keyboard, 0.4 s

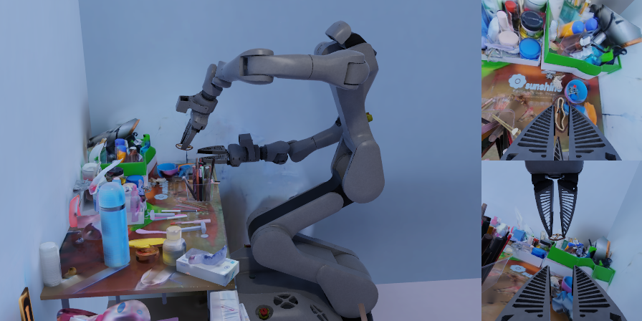R -159 725 2046, -98 -3 -22, -19 -37 91, 41. L -223 658 1993, -42 86 27, -12 -36 93, 25. Camera 838, 0 34 94, 100 0 0

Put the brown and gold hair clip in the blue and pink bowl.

L> d3 f26 w20 i2 q1 l2 x5
